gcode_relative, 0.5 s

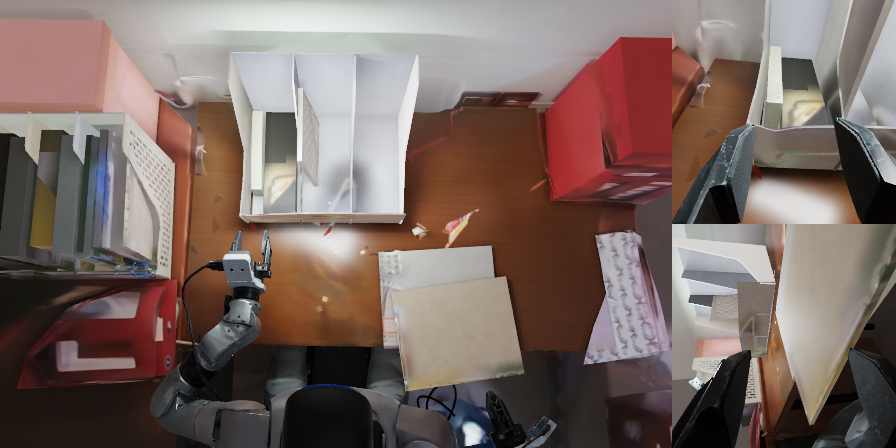R 27 -311 64, 92 31 -23, -19 -15 -97, 58. L 327 161 153, 97 -2 -25, 0 -99 11, 45. Camera 159 -3 1176, 19 0 -98, 1 -100 0

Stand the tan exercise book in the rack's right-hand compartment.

T1 G91 G1 X1.8 Y0.7 Z-27.0 A3.9 B-1.0 C-1.6 S57.1
T2 G91 G1 X0.0 Y0.0 Z0.0 A0.0 B0.0 C0.0 S45.6
